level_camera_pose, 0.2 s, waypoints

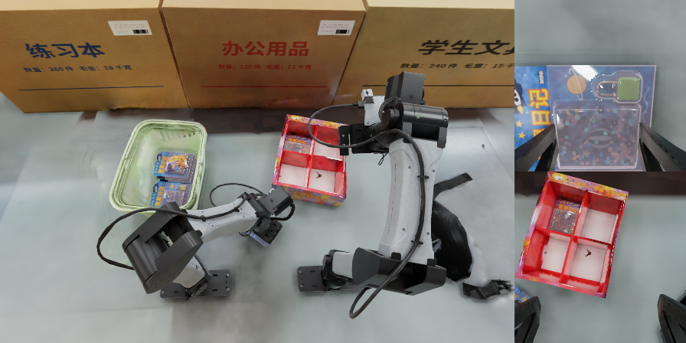R 264 550 394, 0 88 47, 100 -3 5, 98. L 25 839 270, 10 98 18, 81 3 -59, 68. Camera 867, 1 87 49, 100 -1 0
R566637348500588547600497505098 L506710318510598518581503441068

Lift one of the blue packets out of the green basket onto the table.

L508710319512597520581502441062
